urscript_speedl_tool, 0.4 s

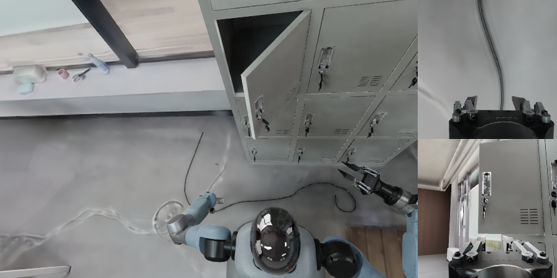R 260 970 265, -81 -24 54, 55 0 83, 30. L -404 1867 275, -14 99 -1, 3 0 -100, 62. Camera 1953, -21 90 39, 97 23 0

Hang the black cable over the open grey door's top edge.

speedl(in_tool([0.000, 0.000, 0.000, 0.00, 0.00, 0.00]), a=5) # right
rq_move(178) # right
speedl(in_tool([0.117, -0.021, -0.023, -0.01, 0.03, -0.02]), a=5) # left
rq_move(102) # left
